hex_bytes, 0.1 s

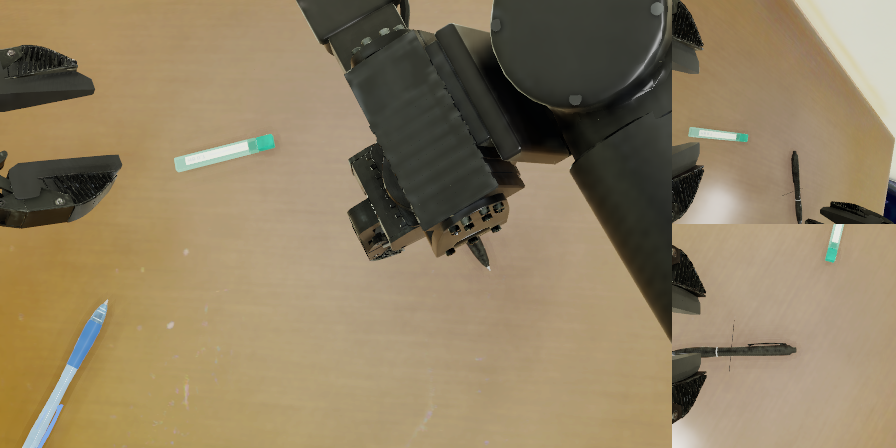R -75 783 213, -9 99 11, 90 4 44, 32. L -317 776 290, 75 59 30, 37 0 -93, 55. Camera 846, -17 95 25, 98 18 0

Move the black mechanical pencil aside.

8277E88218117D57EF9BB7F081D8217C57F682E548
